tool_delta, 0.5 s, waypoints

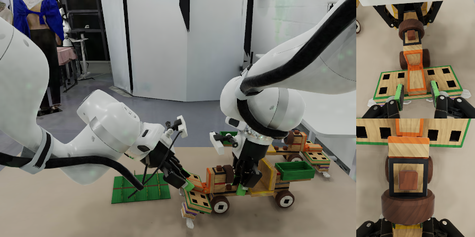R 174 469 663, -24 97 -5, -14 1 99, 31. L 29 436 642, 69 71 9, 14 -1 -99, 46. Camera 528, 0 36 93, 100 0 0

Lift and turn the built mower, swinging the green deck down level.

R499500500499500499469 L482500513502501500499
